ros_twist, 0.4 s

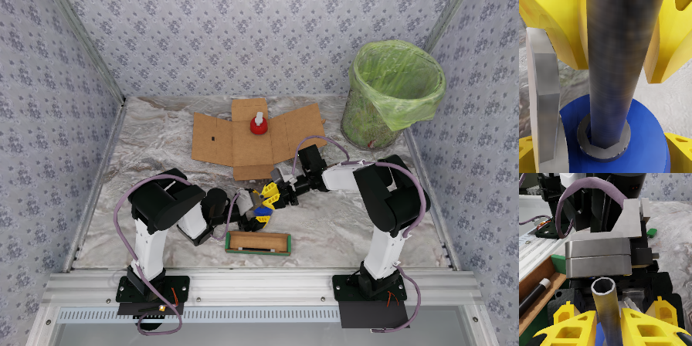R 242 -16 86, -30 93 -22, 95 29 -7, 15. L 244 -7 15, 31 -90 -32, -95 -32 0, 70. Camera -112 -1 853, 50 0 -87, 0 -100 -1

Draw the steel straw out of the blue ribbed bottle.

right_twist: {linear: {x: 0.001, y: 0.002, z: 0.001}, angular: {x: 0.00, y: 0.00, z: 0.00}}
right_gripper: {position: 0.002}
left_twist: {linear: {x: 0.000, y: 0.000, z: 0.000}, angular: {x: 0.00, y: 0.00, z: 0.00}}
left_gripper: {position: 0.059}
